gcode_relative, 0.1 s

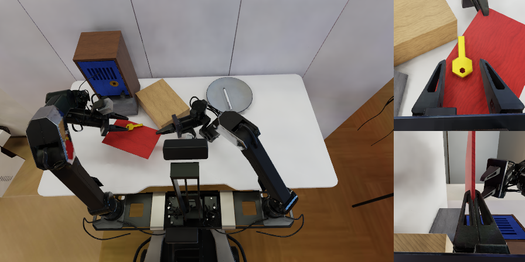R 254 124 112, -37 93 0, 2 1 100, 4. L 274 252 151, 16 -80 -57, -98 -19 0, 45. Camera -158 -27 858, 49 0 -87, -1 -100 -1

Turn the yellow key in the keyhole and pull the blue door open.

T1 G91 G1 X0.0 Y0.0 Z0.0 A0.0 B0.0 C0.0 S0.0
T2 G91 G1 X0.8 Y-1.1 Z-6.3 A0.0 B0.0 C0.0 S45.8
